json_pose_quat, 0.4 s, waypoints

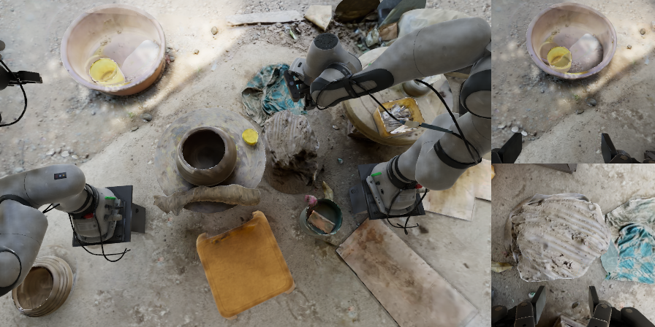R 332 -281 444, 0 0 -100, 98 18 0, 54. L 349 671 704, 48 1 -88, 1 -100 0, 89. Camera -230 -1 1448, 30 -1 -95, -9 -100 -2
{"right": {"position": [0.332, -0.281, 0.444], "rotation": [0.002, -0.641, -0.768, 0.002], "gripper": 0.054}, "left": {"position": [0.349, 0.671, 0.704], "rotation": [0.002, -0.969, -0.005, -0.247], "gripper": 0.089}}

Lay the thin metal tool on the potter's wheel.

{"right": {"position": [0.384, -0.404, 0.443], "rotation": [0.000, -0.676, -0.737, 0.002], "gripper": 0.039}}
